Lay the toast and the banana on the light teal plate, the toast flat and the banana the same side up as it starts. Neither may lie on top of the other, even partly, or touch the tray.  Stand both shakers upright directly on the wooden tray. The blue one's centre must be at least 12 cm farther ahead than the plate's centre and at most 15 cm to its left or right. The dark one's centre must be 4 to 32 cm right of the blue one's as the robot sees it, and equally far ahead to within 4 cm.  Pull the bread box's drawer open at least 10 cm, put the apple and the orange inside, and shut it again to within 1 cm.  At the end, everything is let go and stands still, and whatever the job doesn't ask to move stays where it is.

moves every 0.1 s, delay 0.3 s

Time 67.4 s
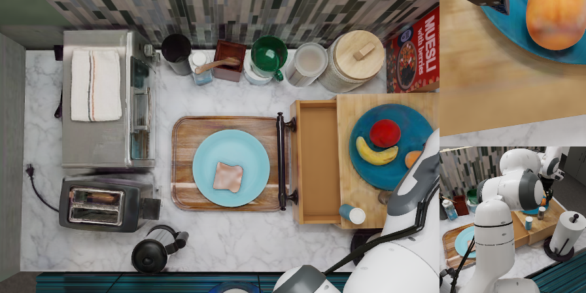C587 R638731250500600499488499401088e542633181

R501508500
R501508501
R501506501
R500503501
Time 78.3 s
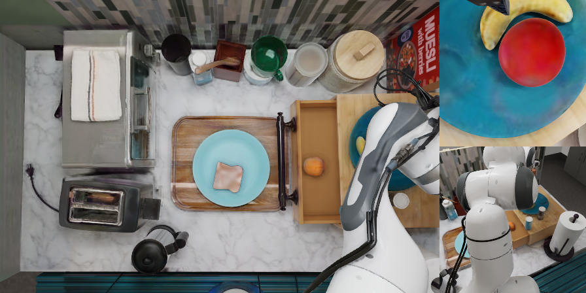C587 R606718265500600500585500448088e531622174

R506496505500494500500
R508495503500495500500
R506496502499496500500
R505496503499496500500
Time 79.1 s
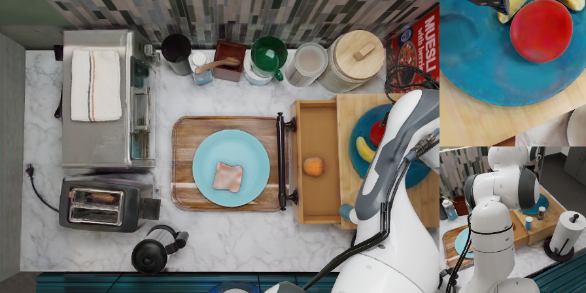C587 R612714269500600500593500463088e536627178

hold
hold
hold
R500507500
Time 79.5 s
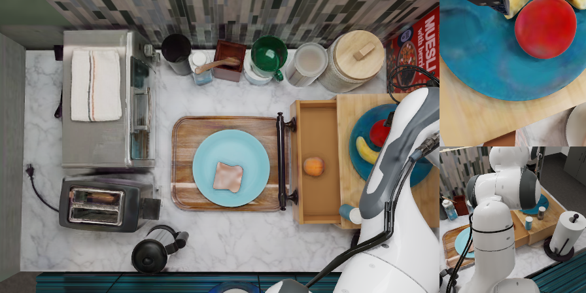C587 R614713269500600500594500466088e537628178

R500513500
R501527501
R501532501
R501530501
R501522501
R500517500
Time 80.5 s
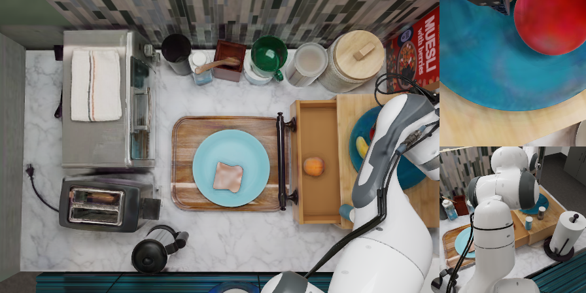C587 R614729269500600500594500465088e538631181

R500508500
R500508500
R500508501
R500506500
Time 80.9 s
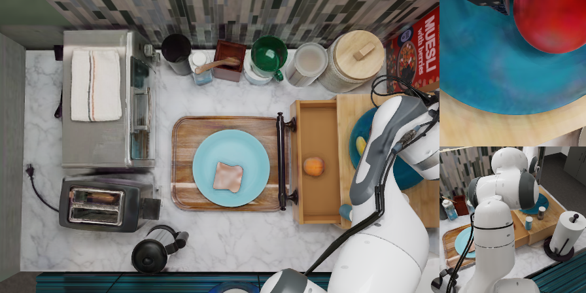C587 R614733269500600500594500465088e538632182

R500504500
R500501500
hold
hold
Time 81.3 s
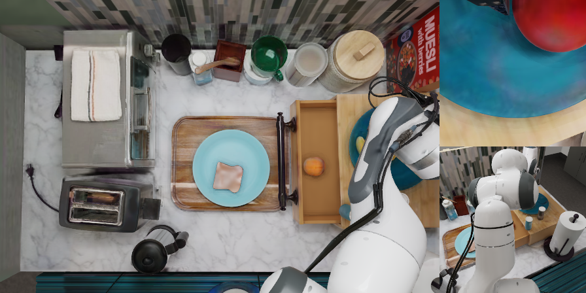C587 R614736269500600500594500465088e538632182

R500500500500499500460
R500500500500499500460
R500500500500500500460
R500501500500500500460
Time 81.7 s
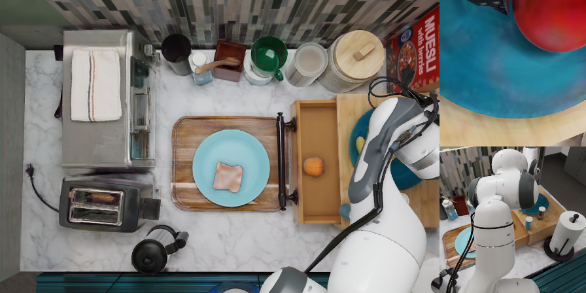C587 R614736269500600500594500466087e538632182

R500501500500500500460
R500501500500500500460
hold
hold
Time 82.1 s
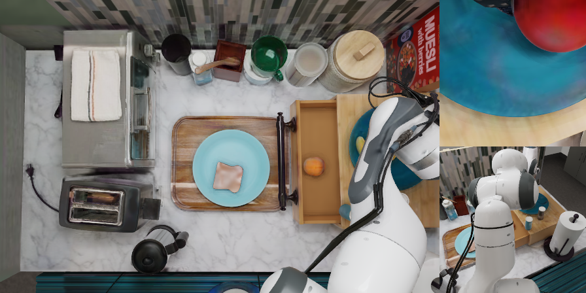C587 R614736270500600500594500466078e538632182

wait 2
R500495500
R500488500
R500472500
R500459499
R500472498
R500492498
R501505500
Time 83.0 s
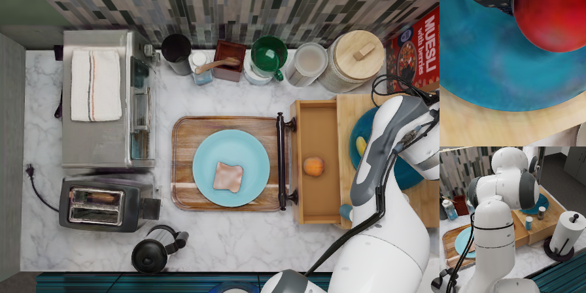C587 R614729270500600500594500466078e538631181

hold
R500495500
R500496499
R500498499
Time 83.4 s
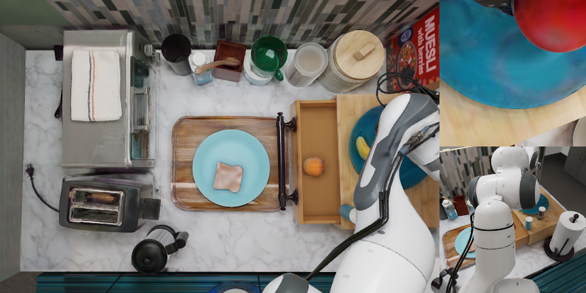C587 R614726270500600500594500466078e538630180

hold
hold
hold
hold
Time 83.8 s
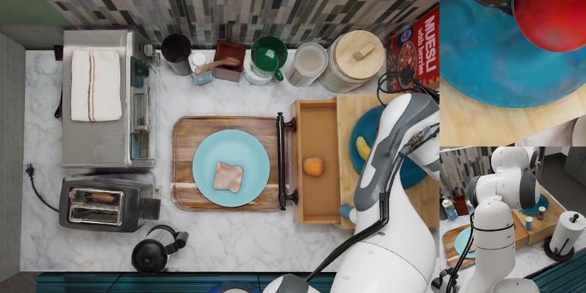C587 R614725270500600500594500466078e538630180

R497500500500502500490
R494499500500505500490
R485499500500511500490
R479499500500515500490
R475500501500517500490
R477500501500518500490
R478500500501518500490
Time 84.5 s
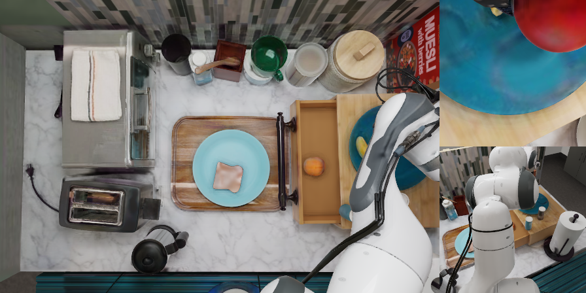C587 R610725270500600499589500455078e536628179

R477500500501517500490
R475500500501517500490
R476501501500518499490
R476502501500518499490
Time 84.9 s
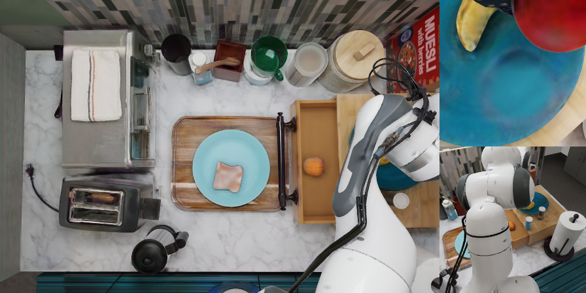C587 R600724270500600500574500432078e530624177

R477502501500518500490
R477503500501518500490
R477504500501518500490
R475507500500517500490
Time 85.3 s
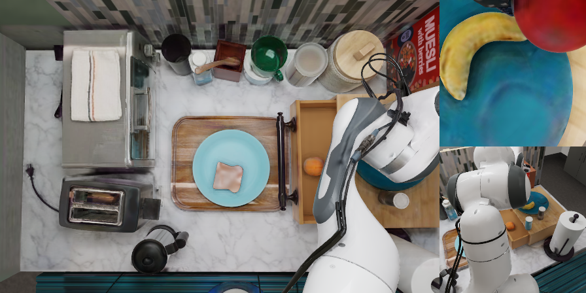C587 R590725271500600499553500415078e525621174

R476508501500517500490
R478512501500518499490
R477515500501518499490
R482525500501513499490
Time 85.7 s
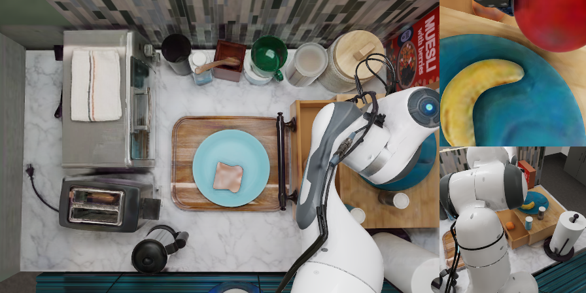C587 R580727271499600499528500404078e521618172

R489532500501508500490
R494533501500506500490
R497532503
R498532503
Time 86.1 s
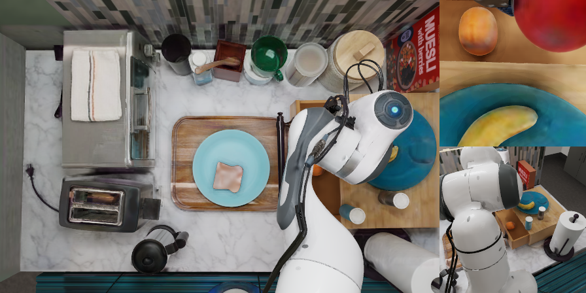C587 R571735271500600500506500400078e518618173

R500533501
R501522501
R499516502
R499514501
